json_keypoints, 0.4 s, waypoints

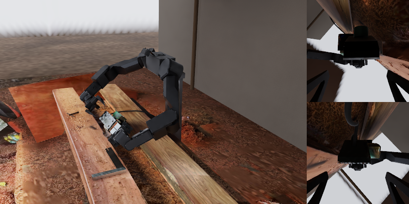R 527 -102 175, -44 81 -38, -73 -8 67, 98. L 472 273 160, -17 -94 -30, 74 7 -67, 97. Base. Camera 808 1736 898, -33 -88 -34, -94 35 0
{"right": {"points": [579.8, -198.9, 220.8, 570.5, -96.9, 134.8, 483.6, -106.2, 214.5]}, "left": {"points": [492.8, 385.3, 196.1, 515.2, 277.1, 121.2, 428.6, 268.3, 199.5]}, "base": [0.0, 0.0, 0.000]}

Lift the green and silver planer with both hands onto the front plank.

{"right": {"points": [576.5, -179.9, 211.1, 565.8, -82.5, 119.7, 478.3, -89.5, 200.4]}, "left": {"points": [496.4, 366.5, 186.6, 518.6, 258.7, 110.2, 431.6, 249.4, 190.9]}}
